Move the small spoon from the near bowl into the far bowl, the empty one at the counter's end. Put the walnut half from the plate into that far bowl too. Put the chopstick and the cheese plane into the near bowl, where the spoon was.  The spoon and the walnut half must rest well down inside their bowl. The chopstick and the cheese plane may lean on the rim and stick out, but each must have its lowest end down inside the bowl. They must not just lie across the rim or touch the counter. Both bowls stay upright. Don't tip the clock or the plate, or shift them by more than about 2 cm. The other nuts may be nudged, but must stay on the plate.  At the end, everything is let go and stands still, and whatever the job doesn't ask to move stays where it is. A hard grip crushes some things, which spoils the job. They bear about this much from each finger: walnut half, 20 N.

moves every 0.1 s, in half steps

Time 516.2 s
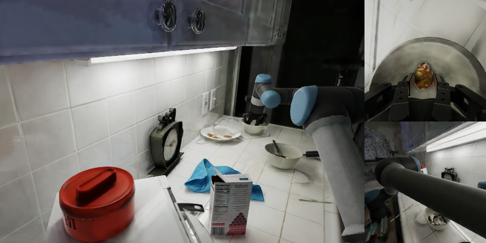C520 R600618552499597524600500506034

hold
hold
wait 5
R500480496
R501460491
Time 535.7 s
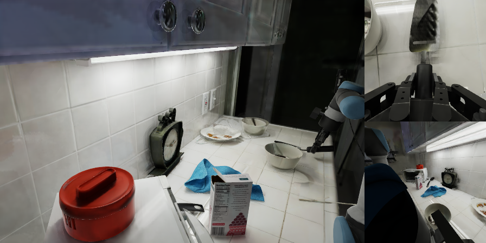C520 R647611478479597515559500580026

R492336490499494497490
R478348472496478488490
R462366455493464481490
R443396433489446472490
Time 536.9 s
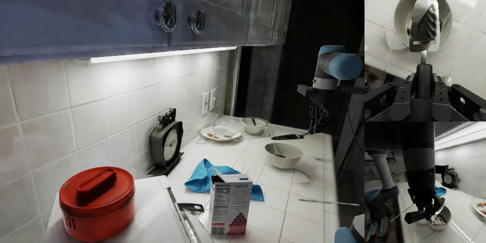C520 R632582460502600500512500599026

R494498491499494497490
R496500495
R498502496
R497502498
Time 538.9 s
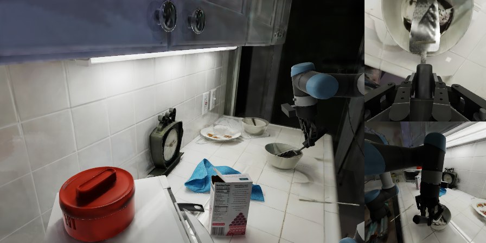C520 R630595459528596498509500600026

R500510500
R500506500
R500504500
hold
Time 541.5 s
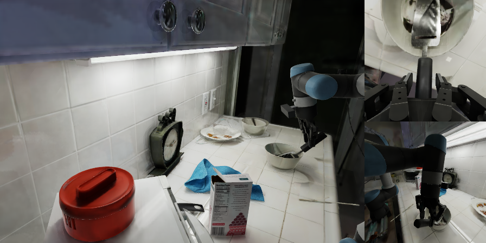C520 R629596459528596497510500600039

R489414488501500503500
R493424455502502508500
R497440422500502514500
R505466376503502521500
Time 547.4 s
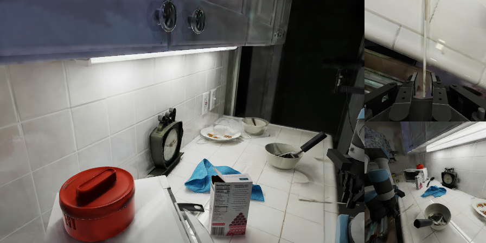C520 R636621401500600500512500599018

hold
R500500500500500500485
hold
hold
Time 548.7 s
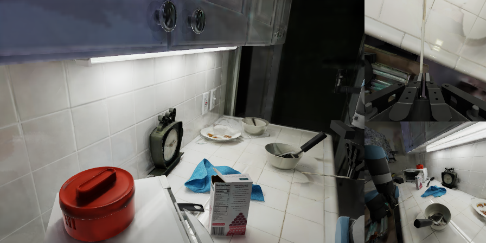C520 R635596406502600499515500599004

R469434658497524486496
R464454676497526486496
R462468684496526483496
R462476672498524485496
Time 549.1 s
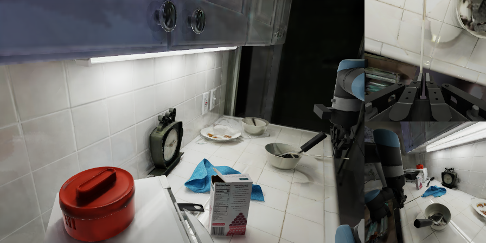C520 R632590425507600497525501597004

R466482658497522486496
R471486631498518489496
R476488608498516492496
R483492572499510494496
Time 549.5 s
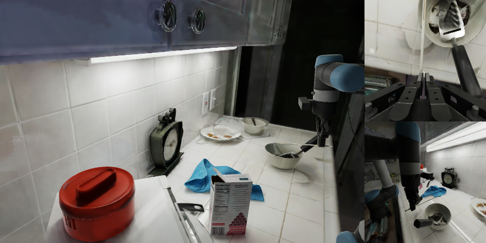C520 R628588441512599495533500595004

R488496545500506496496
R491498525
R494498513
R497498508
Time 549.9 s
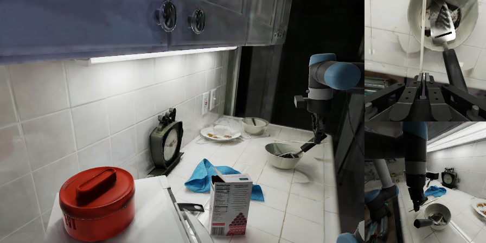C520 R627588445513599495534500594004

R497498505
R498500503
hold
hold
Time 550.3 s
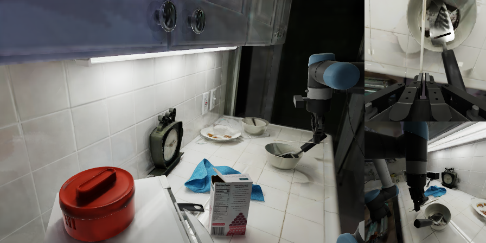C520 R627587446513599495534500594004

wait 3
R500504500495500492496
R500510500492500483496
R497520501485500464496
R496528500480500449496
R494530501476500440496
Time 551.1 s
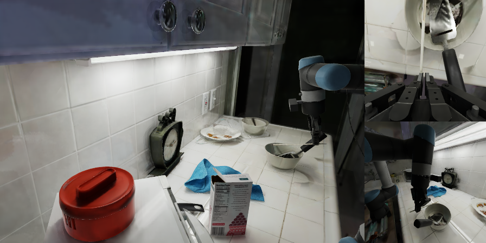C520 R627590446525596490535500594004

R494532501477500436496
R493532503480500442496
R492534502483500452496
R491534504488500466496
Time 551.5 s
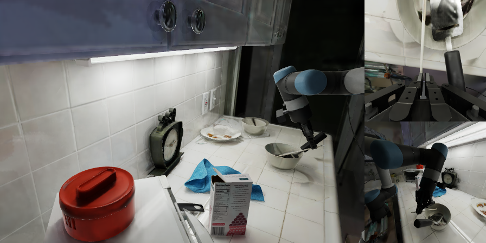C520 R626594446547586482535500594004

R491536504492500479496
R493528503494500487496
R494518501497500493496
R498510499
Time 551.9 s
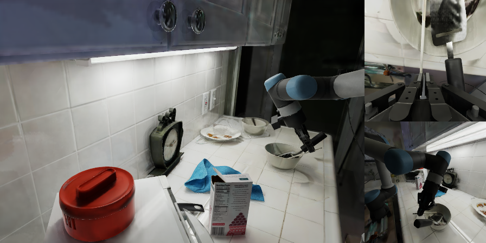C520 R625597447553582480535500594004

R498506499
hold
hold
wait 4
R501500498500500500515
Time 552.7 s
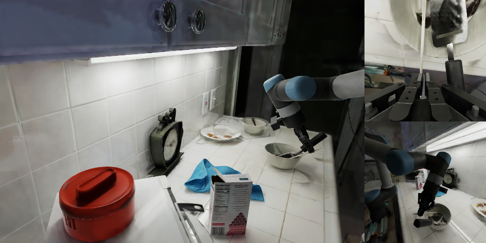C520 R625597447554582480535500594004

R501500498500500500515
R501500498500500500515
R500498500500500500515
R500498500500500500512
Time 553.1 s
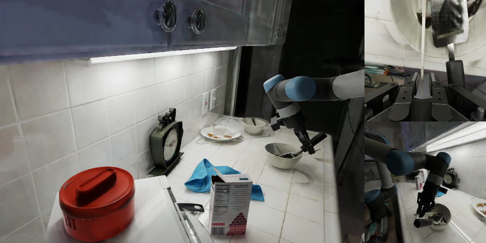C520 R625598446554582480535500594019

hold
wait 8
R499480502
R496460502
R493430503503500507500
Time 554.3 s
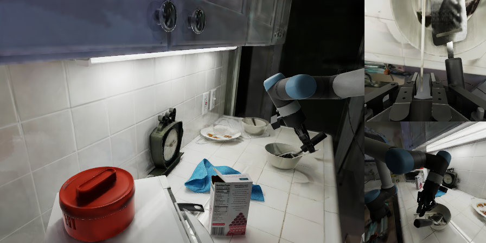C520 R625595447554582480535500594019

R489408502506500516500
R486396503514502537500
R486392503521502553500
R486396503525502565500
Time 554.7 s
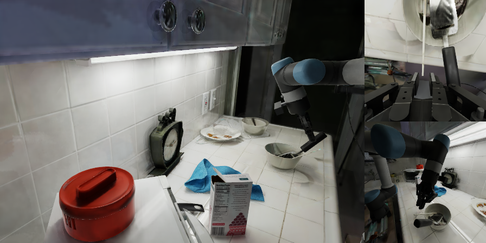C520 R623584447543589483536500593019

R486400503528502572500
R488414504527502567500
R488426504523502557500
R492448505518502540500
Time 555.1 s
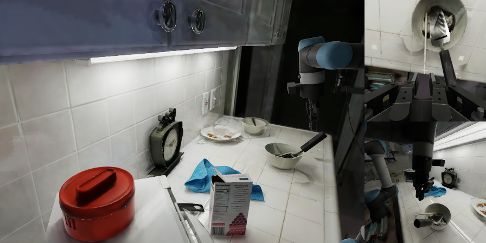C520 R622573447517598493536501593019

R495466504512502526500
R498482503508500514500
R501490503503500507500
R501496503
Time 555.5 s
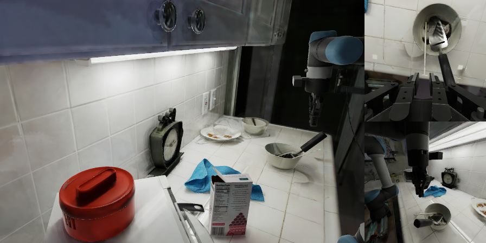C520 R621570447509600496537500593019

hold
hold
hold
hold
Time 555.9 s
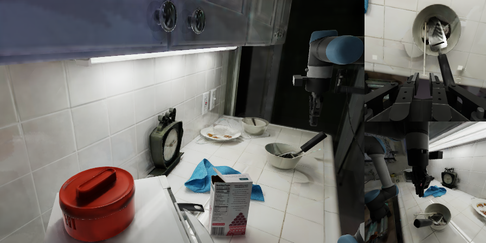C520 R621570448508600497537500593019

hold
hold
hold
hold
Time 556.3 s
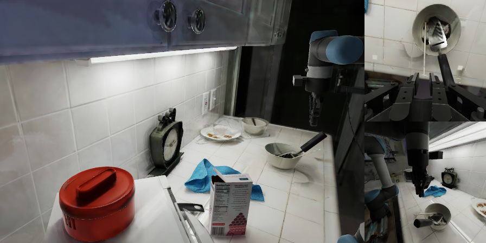C520 R621570448508600497537500593019

hold
hold
hold
hold
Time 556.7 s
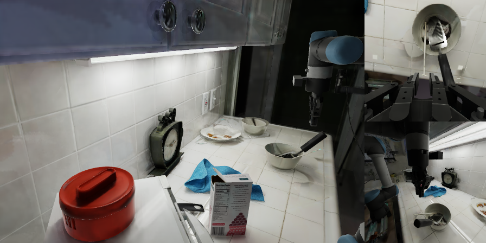C520 R622570448508600496537500593019

done
